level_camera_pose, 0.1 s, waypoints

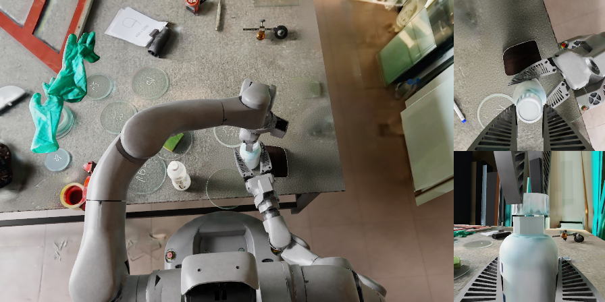R 75 1268 443, -29 4 96, 96 -1 29, 89. L 78 1165 427, 0 100 0, -28 0 -96, 42. Camera 1366, 0 95 32, 100 0 0
R519817361471504596596499529089 L520791357500600500472500404042

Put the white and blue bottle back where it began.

R519815361471504596596500529055 L520794357500600500472500404028
